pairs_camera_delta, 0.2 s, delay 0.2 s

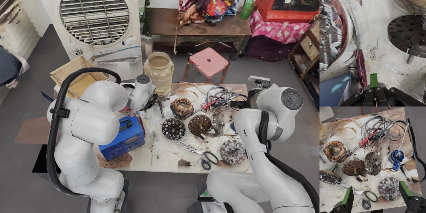R 396 0 922, -2 7 100, 100 8 1, 88. L -94 26 1233, -4 47 88, 95 -25 18, 0. Camera 1170, 2 -55 -83

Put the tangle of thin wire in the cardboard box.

L: position x=-1 y=+10 z=+22 rotation rx=-1.1 ry=+1.4 rz=+2.0 grip=+39
